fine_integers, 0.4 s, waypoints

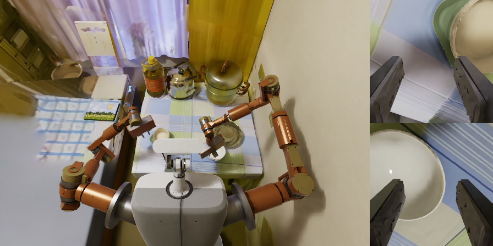R 322 -167 139, 7 -14 -99, -50 85 -16, 32. L 446 248 146, 4 -6 -100, 50 -87 7, 32. Camera -181 -37 1265, 54 3 -84, 1 -100 -2
32158,-16704,13931,-8080,29912,-2374,3193,44594,24840,14557,29739,7917,327,3182

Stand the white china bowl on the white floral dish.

31636,-17626,15786,-8067,29880,-2375,3254,44601,24827,14556,29738,7904,330,3268
